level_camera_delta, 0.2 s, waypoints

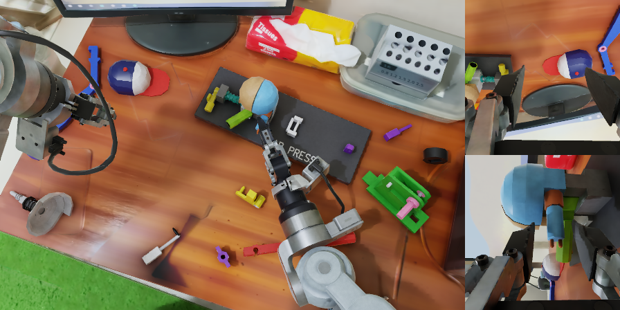R 55 770 305, -32 11 94, 15 99 -7, 33. L -213 634 279, 14 95 28, -91 1 42, 55. Camera 842, 0 95 31, 100 0 0

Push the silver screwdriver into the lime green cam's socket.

R508487477500500500501 L500500500500500500501
